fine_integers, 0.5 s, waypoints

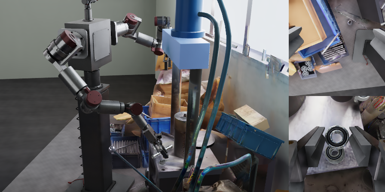R 497 -171 77, 54 19 -82, 33 -94 0, 33. L 323 459 408, 2 -2 -100, 1 -100 2, 82. Camera 936 -1740 1029, -32 88 -34, 94 34 0
49736,-17120,7679,-28627,-4799,-8988,3313,32273,45934,40817,31171,228,378,8184

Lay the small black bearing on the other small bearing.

48730,-17026,6624,-28640,-4712,-8932,2282,32265,45929,40815,31176,198,386,8184
